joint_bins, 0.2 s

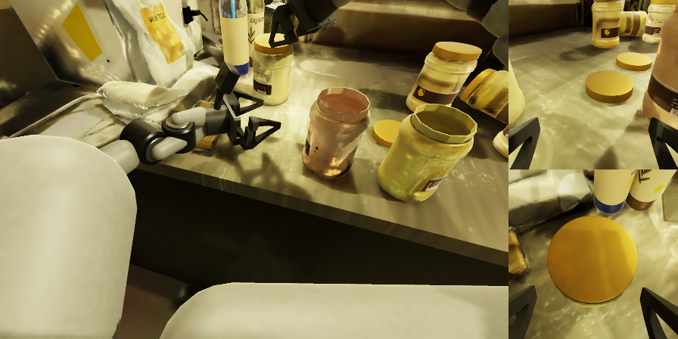R joints -74 22 -42 -76 60 60 -15, 657 -5 173, 49 49 -72, 70 -71 0, 88. L joints -16 59 -26 -123 49 3 -34, 520 40 64, 36 -93 -10, -93 -37 0, 90. Torso joints 560. Base. Camera 63 59 377, 68 1 -73, 1 -100 0

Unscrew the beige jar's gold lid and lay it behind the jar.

130 123 127 134 123 126 128 249 128 128 128 128 128 128 128 254 128 128 128 128
